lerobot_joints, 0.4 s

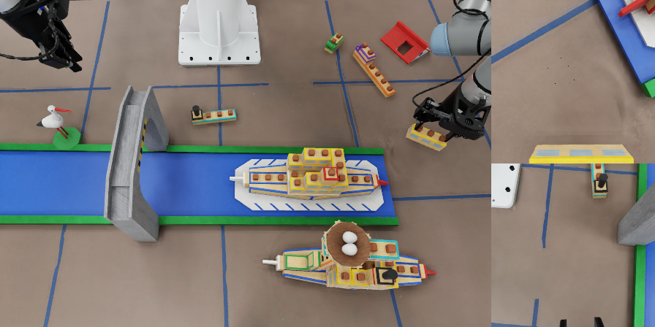R joints 38 -103 135 -69 123 -27, 283 -344 196, -2 26 -96, 100 8 0, 29. L joints -56 -87 -101 -114 -126 -15, 451 557 77, 0 1 -100, -52 -86 0, 78. Camera 845 -9 791, -42 7 -91, 8 100 5
{"right_j1.pos": 38.3, "right_j2.pos": -102.8, "right_j3.pos": 134.8, "right_j4.pos": -69.1, "right_j5.pos": 122.6, "right_j6.pos": -26.5, "right_grip.pos": 33, "left_j1.pos": -55.8, "left_j2.pos": -87.4, "left_j3.pos": -100.9, "left_j4.pos": -113.9, "left_j5.pos": -126.2, "left_j6.pos": -14.9, "left_grip.pos": 89}

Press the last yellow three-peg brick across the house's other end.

{"right_j1.pos": 38.3, "right_j2.pos": -102.8, "right_j3.pos": 134.8, "right_j4.pos": -69.1, "right_j5.pos": 122.6, "right_j6.pos": -26.5, "right_grip.pos": 34, "left_j1.pos": -56.3, "left_j2.pos": -87.3, "left_j3.pos": -102.1, "left_j4.pos": -112.5, "left_j5.pos": -126.5, "left_j6.pos": -14.3, "left_grip.pos": 43}
